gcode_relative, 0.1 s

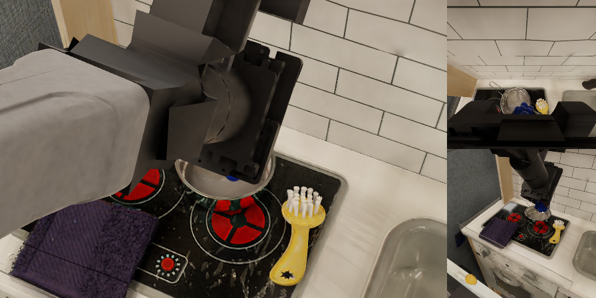R 417 -20 97, 69 -1 -72, -1 -100 1, 37. Camera 75 -171 598, 54 25 -80, 42 -91 0

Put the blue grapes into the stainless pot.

G91 G1 X5.4 Y2.3 Z-4.0 A-0.1 B0.2 C0.2 S0.0
